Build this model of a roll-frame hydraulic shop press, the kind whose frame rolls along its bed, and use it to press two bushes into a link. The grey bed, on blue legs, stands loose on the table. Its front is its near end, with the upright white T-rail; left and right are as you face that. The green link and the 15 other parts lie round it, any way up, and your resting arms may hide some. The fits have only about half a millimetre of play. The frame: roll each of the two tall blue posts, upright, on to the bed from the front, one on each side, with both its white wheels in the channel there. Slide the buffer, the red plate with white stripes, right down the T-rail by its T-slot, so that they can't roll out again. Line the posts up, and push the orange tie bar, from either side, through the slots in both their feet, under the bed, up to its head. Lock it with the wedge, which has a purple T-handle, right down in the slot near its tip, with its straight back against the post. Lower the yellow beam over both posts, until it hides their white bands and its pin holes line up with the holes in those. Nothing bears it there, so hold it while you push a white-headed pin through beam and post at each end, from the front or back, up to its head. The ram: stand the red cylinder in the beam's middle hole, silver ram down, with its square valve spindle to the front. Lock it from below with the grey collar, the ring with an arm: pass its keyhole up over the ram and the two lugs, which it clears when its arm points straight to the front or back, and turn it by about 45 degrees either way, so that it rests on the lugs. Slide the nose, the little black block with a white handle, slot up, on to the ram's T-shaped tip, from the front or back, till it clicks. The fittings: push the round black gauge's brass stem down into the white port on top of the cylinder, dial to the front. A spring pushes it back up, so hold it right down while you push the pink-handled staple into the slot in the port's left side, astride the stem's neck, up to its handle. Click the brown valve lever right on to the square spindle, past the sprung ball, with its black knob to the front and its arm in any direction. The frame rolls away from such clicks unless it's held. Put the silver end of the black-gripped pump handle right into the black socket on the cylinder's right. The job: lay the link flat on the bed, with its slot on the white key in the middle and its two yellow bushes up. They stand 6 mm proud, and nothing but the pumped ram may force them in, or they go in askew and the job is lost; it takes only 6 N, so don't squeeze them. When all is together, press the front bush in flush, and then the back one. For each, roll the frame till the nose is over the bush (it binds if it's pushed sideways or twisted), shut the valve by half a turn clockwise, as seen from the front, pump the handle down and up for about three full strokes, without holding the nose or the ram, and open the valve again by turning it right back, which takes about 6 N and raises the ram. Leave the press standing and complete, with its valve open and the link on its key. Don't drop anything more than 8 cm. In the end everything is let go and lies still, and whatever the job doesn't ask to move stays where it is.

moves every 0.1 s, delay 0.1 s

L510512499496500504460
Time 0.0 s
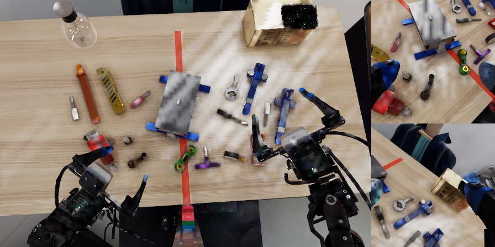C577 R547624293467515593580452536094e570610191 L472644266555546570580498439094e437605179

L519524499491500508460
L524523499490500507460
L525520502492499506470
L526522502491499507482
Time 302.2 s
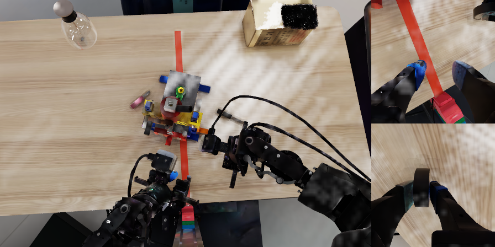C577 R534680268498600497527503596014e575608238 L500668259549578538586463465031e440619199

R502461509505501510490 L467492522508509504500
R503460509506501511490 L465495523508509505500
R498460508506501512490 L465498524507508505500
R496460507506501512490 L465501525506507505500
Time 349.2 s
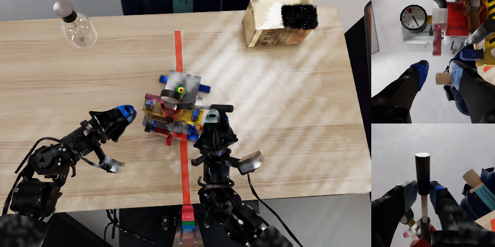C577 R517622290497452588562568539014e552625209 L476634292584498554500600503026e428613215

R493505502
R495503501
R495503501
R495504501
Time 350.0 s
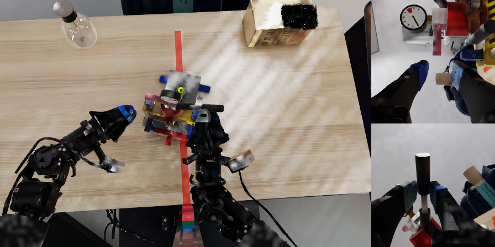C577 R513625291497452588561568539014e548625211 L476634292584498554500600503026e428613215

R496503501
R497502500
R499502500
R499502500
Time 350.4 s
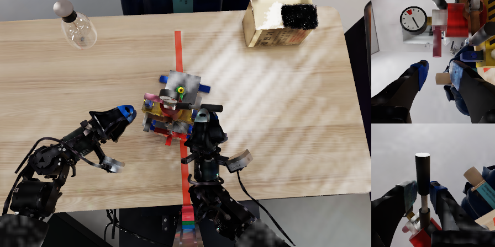C577 R513625291498451587561568540014e547626212 L476634292584498554500600503026e428613215

R499502500
hold
R499502500
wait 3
R499501500500500500515
R499501500500500500515
R499500500500500500513
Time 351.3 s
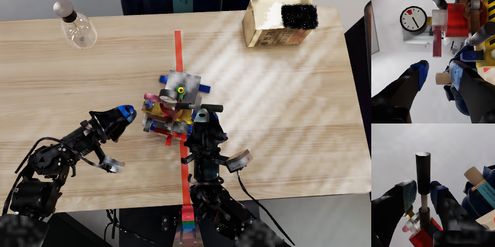C577 R512626291497451587561568540021e547626212 L476634292584498554500600503026e428613215

R501497500
R501497500
R501498500
hold
R501507487 L498498496496499494500
R501515474 L495495492492497489500
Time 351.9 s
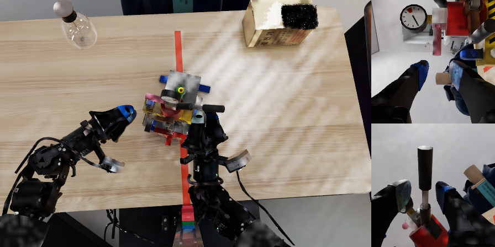C577 R512626291497451587561568540028e547626212 L476633292584497554502600502026e428613215

R499516476 L496498491493497491500
R512505482500498495500 L496499489492498491500
R525492485503497490500 L494498489490497488500
R523494489502498491500 L495500491493498492500
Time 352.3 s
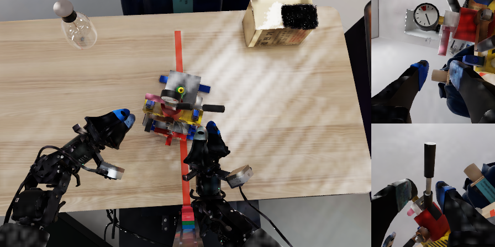C577 R514628283494450586563565542028e550625208 L474631289580490558518598493026e428613211

R517493495503498489500e518493490 L495502490493497492500
R515490498505497484500e518492492 L494499489491496488500
R518490499507498481500 L494501487488496486500
R513491499506497481500 L495503486488496486500
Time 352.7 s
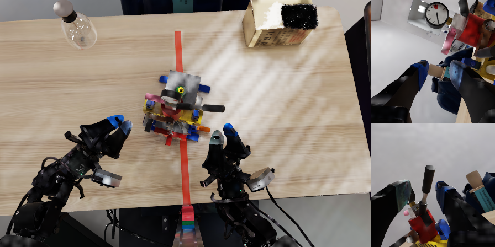C577 R521625281481446582572550549028e559622205 L472631286575484564534593484026e428613206

R507492500506496481500 L496504487488495486500
R506493500507496481500 L497505487488495485500
R505494501507496480500 L497506488488495485500
R504493503507497480500 L498506489488495485500
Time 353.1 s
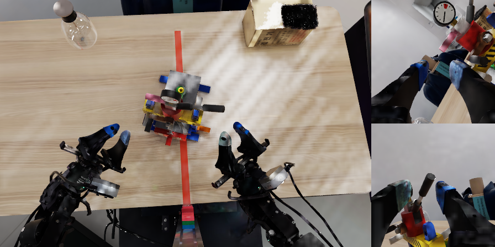C577 R523623280462446576579525557028e567618206 L471632281567479572554580473026e430613200

R503494503507497481500e514492503 L499507490489495485500
R501494502507496481500e513492503 L500508491489494486500
R501495503507496481500 L502510491489494486500
R501495503507496481500 L504511492488494485500
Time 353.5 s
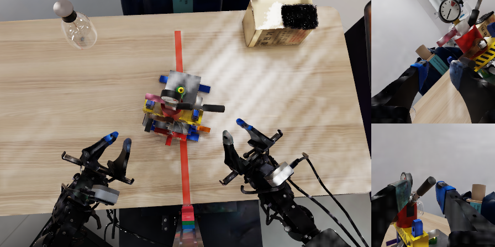C577 R523622281443452567578494563028e574614208 L470635278555476580573560468026e434614195

R501495503507497481500 L506513494488494485500
R500495503507497481500 L507514494489493485500
R499496503507496481500 L509515495489493485500
R499496503508496481500 L511518496488493484500
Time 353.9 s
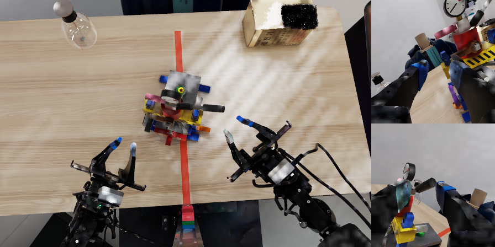C577 R523621281428463559569469565028e579610211 L472639276542478588587539469026e439616192

R500496503507496482500 L514518498489493485500
R500496503506497484500 L514517499491494487500
R500496503505498488500 L511512499493495490500
R499497502506497487500 L505506500497497495500
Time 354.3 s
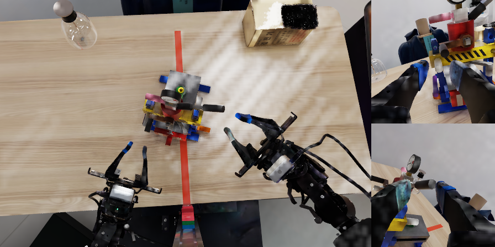C577 R522621282420474553559451565028e583606213 L476645275532482593594520472026e446618190

R498498503507497483500 L502502500
R499497504507497481500
R499496503507496481500
R499496503507496481500
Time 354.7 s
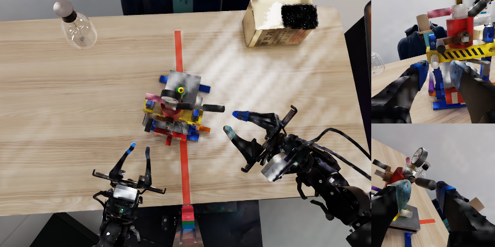C577 R521622283412491547540432561028e587601215 L477646275529483594595517473026e448619190

R498496503507496482500
R498497503507496483500
R498497503507496483500
R499497503507496483500
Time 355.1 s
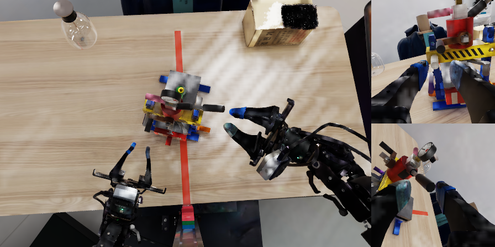C577 R521622284410506543521420556028e589597217 L477646275529482594595517473026e448619190

R499497503506496484500
R499498503506497485500
R498498502506497485500
R498498502505496485500
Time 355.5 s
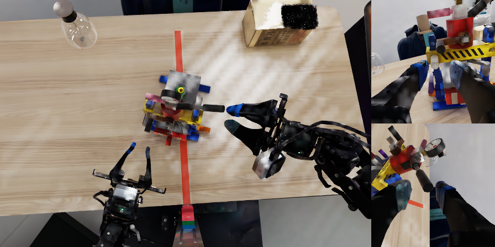C577 R520622285411522540500413549028e591593219 L477646275529482594595517473026e448619190

R498497502505496485500
R499497503506497486500
R499498502506497486500
R499499501505497486500
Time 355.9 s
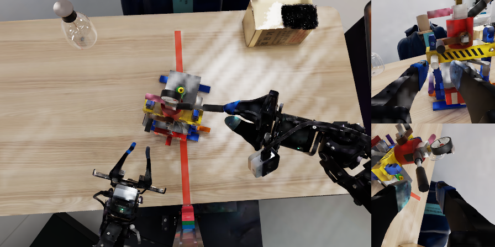C577 R520622286415537539480411542028e592591221 L477646275529482594595517473026e448619190

R498499501505497487500
R498499502505497487500
R498499502505497487500
R498498502505497488500
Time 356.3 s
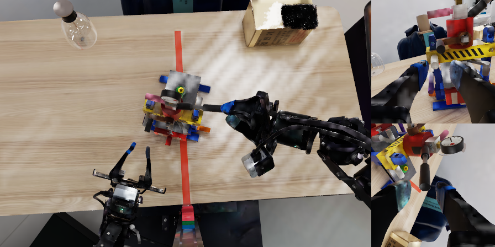C577 R520623286423550539462414535028e592590223 L477646275529482594595517473026e448619190

R497498501505497488500
R498498501503498493500
R497497500
hold
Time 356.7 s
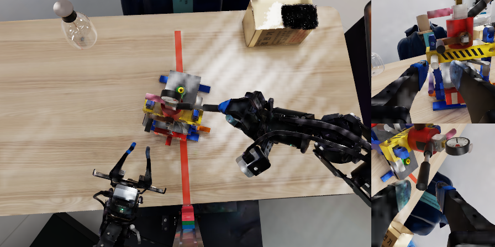C577 R520622287428557540451418529028e591591225 L477646275529482594595517473026e448619190

hold
hold
R494506503499501501500
R490511506498502502500
R490511505498501503500
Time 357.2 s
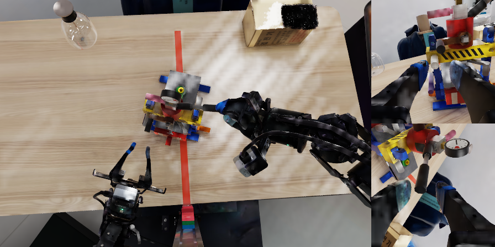C577 R518623287428557539451418529028e591592226 L477646275529482594595517473026e448619190

R493509506
R494507506
R493506505499501501500e498500509
R496504504e500496507
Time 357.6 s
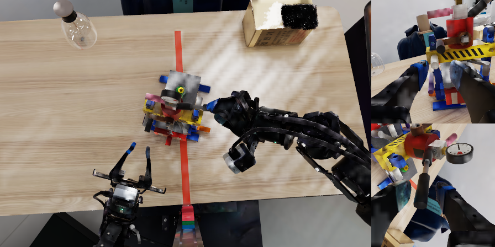C577 R514627289427556539453417531028e588596229 L477646275529482594595517473026e448619190

R497503504
R498503506
R496505505
R496504504
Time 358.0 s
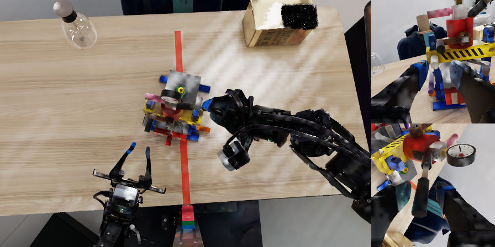C577 R512628290427556538453417531028e587596231 L477646275529482594595517473026e448619190

R498503503
R500501502e502496503
R501501501500501500472e502495502
R503500501500501499472
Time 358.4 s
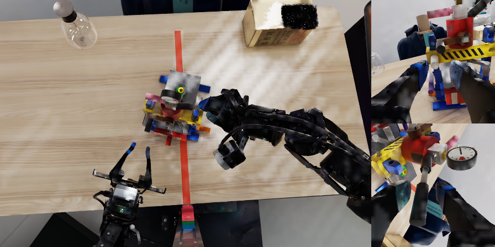C577 R511629290426556538454417531022e587597232 L477646275529482594595517473026e448619190

R503500501500501499486
R502500502501501500488
R502500501500500500488
R501500501500500500488
hold
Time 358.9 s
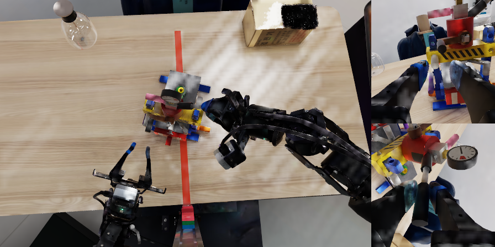C577 R511629290427556539454417531013e587596232 L477646275529482594595517473026e448619190

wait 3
L505498508500500501500
L508497514
L509495515500499501500
L507495513
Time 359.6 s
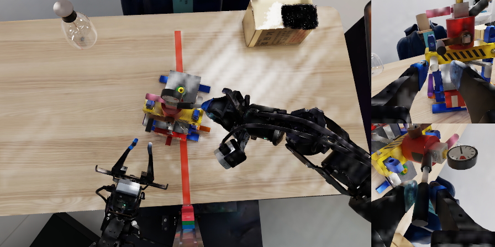C577 R511629291427556539454417531013e587596232 L479646278529484594595518474026e448620191

L506496511
L505497510
L504497507
L503498506
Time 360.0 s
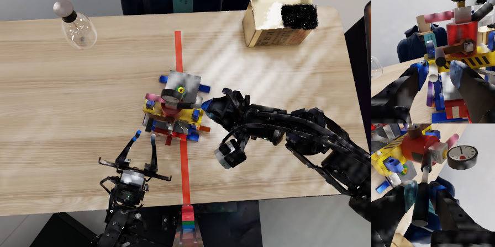C577 R511629291427556539454417531013e587596232 L480645282528483594595518475026e450621194

L503499507
L504498508
L504499507
L502499504
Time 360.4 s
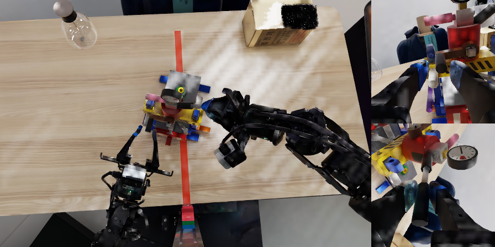C577 R511629291427556539454417531013e587596232 L481644285528483595595518475026e450622195

L501500502
L501501501500500501474
L501500500500500501474
L500501500500500500486
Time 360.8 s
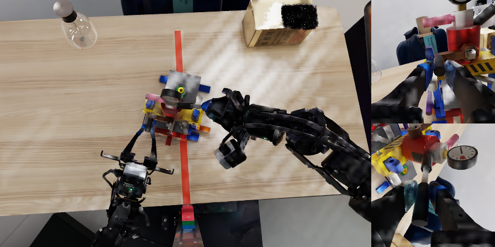C577 R511629291427556539454417532013e587596232 L482644286528483594595518475013e450622196

L500501500500500500488
L500501500500500500488
L500500500500500500488
hold
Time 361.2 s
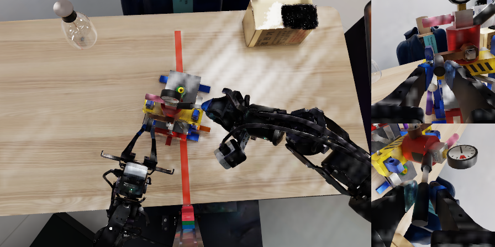C577 R511629291427556539454417532013e587596232 L482644286528483594595518475012e450622196

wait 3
R500500500500500500514 L500493501
R500500500500500500513 L500486502500499499490
R500500500500500500510 L500486500
L500489498502500501490
L503488497
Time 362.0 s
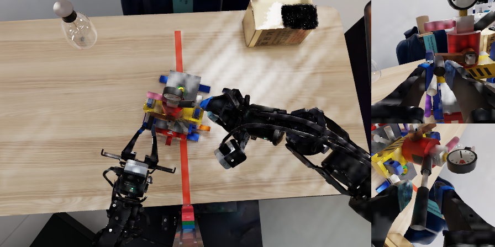C577 R511629291427556539454417532025e587596232 L482641286527485595595517475012e450622195

Re503493502 L505487497
Re503492503 L506486497
L507486497
L508488497
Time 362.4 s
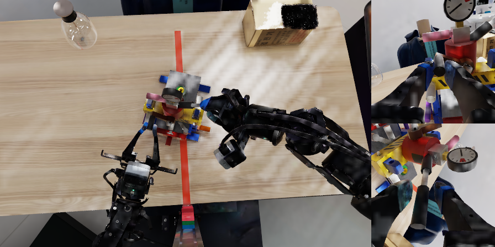C577 R511629291427556539453417531025e588595233 L484637286527484595595519476012e450621193

L510488496501501499490
L511490496
L512491495
L512494495
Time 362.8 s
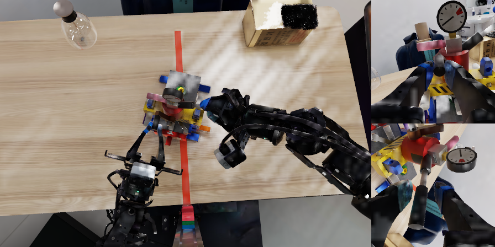C577 R511629291427556539453417531025e588595233 L487634285527484595595519476012e451621192

L513495495
Re502494502 L511498496
Re502493503 L509499496
L506501497
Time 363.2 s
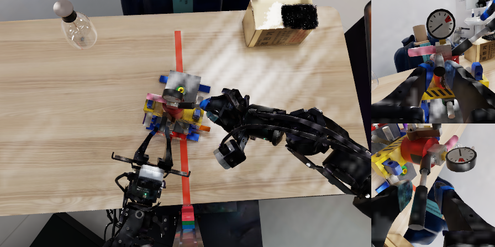C577 R511629290427556539454417531025e588594233 L491633284527483595595518476012e452621192

L505503498
R501499503502498499500 L504503502
R501500505503495498500 L503501506
R501499505502496499500 L502502505
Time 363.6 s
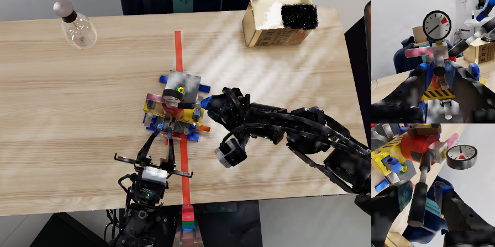C577 R512629292427556539452417529025e588593234 L492633284527481594595518476012e453622192

R500499505 L502503506
R500500505 L502502507
R500500506 L503502508
R500500506 L503502508
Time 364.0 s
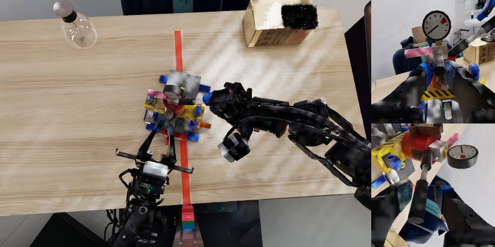C577 R513629294427556538451417527025e588593235 L492633286527482594595518476012e454622194

R500500506 L503502508
R499500504 L502502505
R498500501 L502502502
R498500499 L501502500
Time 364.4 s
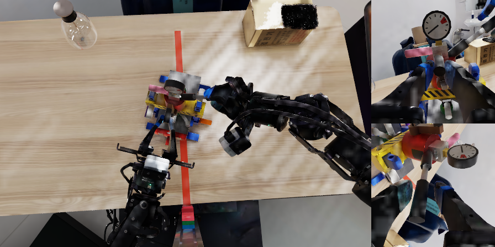C577 R513629296427556538451417527025e587593236 L493633288527482594595518476012e455623196

R498500499 L501502500
R498500499 L501502500
R498500499 L501502500
L501502500
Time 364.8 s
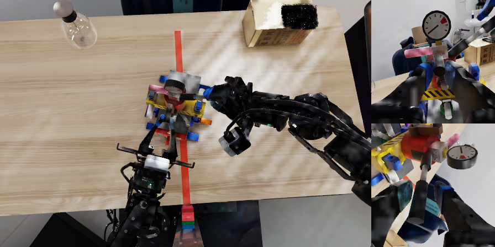C577 R513629296426556538451417527025e587593237 L493633289527482594595518476012e455623196

L501502500
L501502500
L500502499
L500502499
hold
R500500500500500500476 L506502498
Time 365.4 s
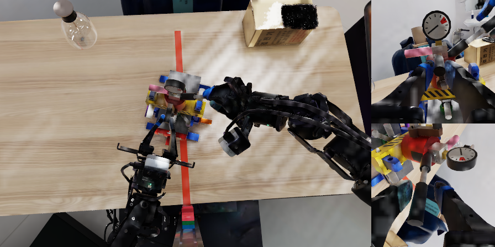C577 R513629296426556538451417527025e587593237 L493633289527482594595518476012e455623196

R500500500500500500476 L511504496499500501490
R500500500500500500488 L512505495
R500500500500500500488 L509505496
R500500500500500500488 L507505497
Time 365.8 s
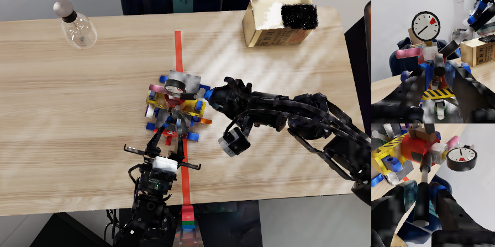C577 R513629296426556538451417527014e587593237 L497633288529482594595519475012e457624196

L507505498
L506507498e500502505
L506508498e500502507
L505510498
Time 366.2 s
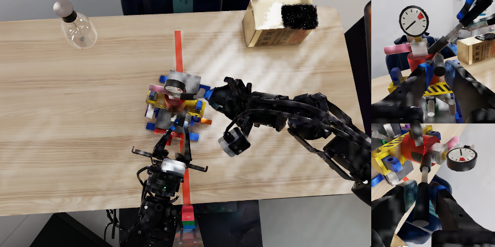C577 R513629296426556538451417527014e587593237 L501636287529483594595518474012e458624197

L504510498
L503510499
L502509500
Re502494501 L500505500
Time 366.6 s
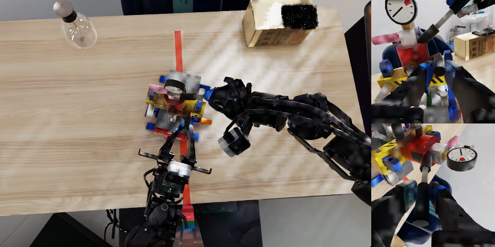C577 R513629296426556538451417527014e587593237 L504641286529484594595519474012e460625199

Re502494501 L499504500
L499503500
L499504501
L500501501e498501506
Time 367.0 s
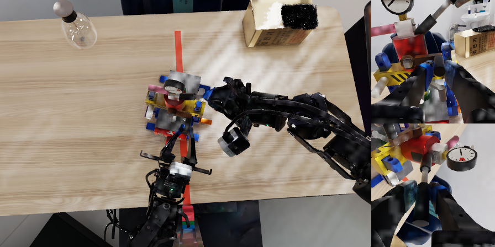C577 R513629296426556537451417527014e587592237 L504644286529484594595519475012e461625200

L498503501e497501507
L497505501
L497505501
L498506502
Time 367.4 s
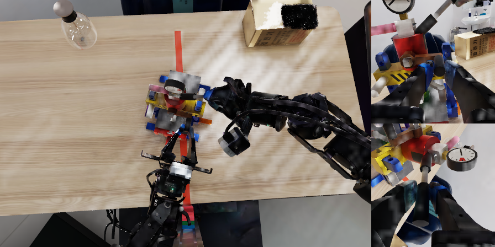C577 R513629296426556538451417527014e587592237 L504644286528481594595519475012e461626201

L498505501
L497505501
L497505501
L497505500
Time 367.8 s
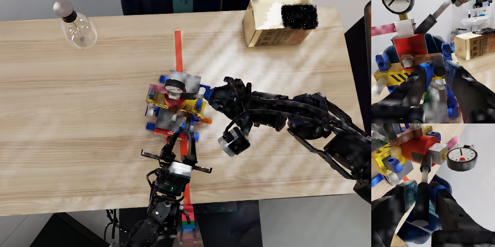C577 R513629296426556538451417527014e587592237 L504644286529481594595519475012e461626202

L498504500
L497504500
L498504500
L498504500
R500500499 L498504499
R500500498 L498504498
R500500497 L497504497
R500501497 L497504496
L497504497
L497504498
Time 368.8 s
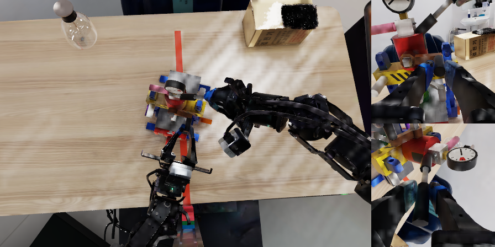C577 R513629296426556538451417527014e587591237 L504644286529481594595518475012e461626202

L497504498
L497504498
L497504498
L497503499
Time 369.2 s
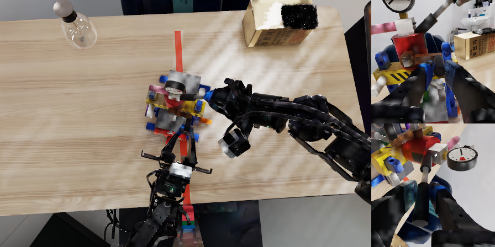C577 R513629295426556538451417527014e588591237 L504644286528481594595518475012e461626201

L498503499
L498503499
L498503499
L498503499
L499503500
L499503500
L499503500
R501502500501500501490 L499503500
R503503500501500503490 L499503500
R505508499502500508490 L499503500
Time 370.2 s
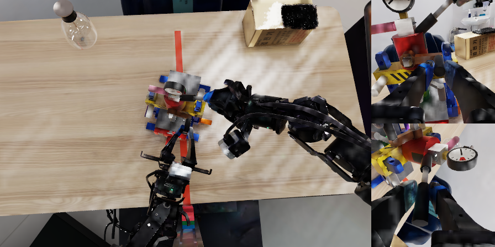C577 R513629295425555538452416526014e588592236 L504644285528481594595519475012e461626201

R506511498503500513490 L498503500
R506515497504500517490 L499503500
R505517497504500519490 L499503500
R505518497504500520490 L499503500
